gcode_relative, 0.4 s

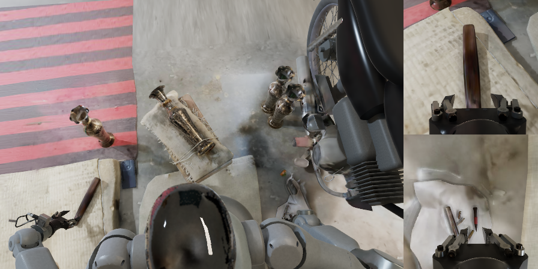R 62 -450 66, 7 0 -100, 3 100 0, 26. L 169 612 172, 38 -18 -91, -44 -90 0, 67. Camera 45 -20 1530, 34 -2 -94, -7 -100 -1

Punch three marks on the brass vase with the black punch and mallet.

T1 G91 G1 X-1.3 Y1.3 Z-20.2 A0.0 B0.0 C1.0 S25.6
T2 G91 G1 X8.4 Y-5.2 Z-19.3 A-0.1 B0.0 C0.6 S65.7
